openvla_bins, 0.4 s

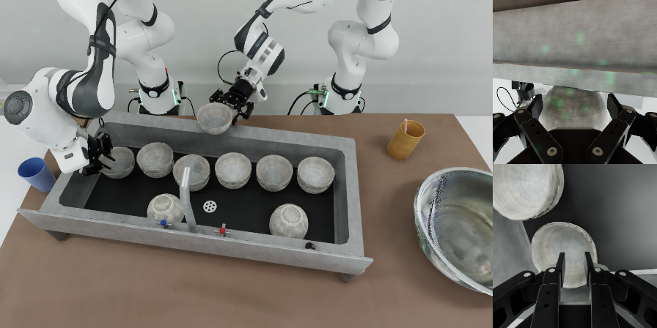R -422 -4 952, 13 33 94, -38 89 -26, 25. L -85 -150 1036, -48 76 -43, 88 40 -26, 87. Camera 895, 2 -58 -81

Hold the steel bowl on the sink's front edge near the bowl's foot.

120 133 130 129 128 128 75 128 128 128 128 128 128 254
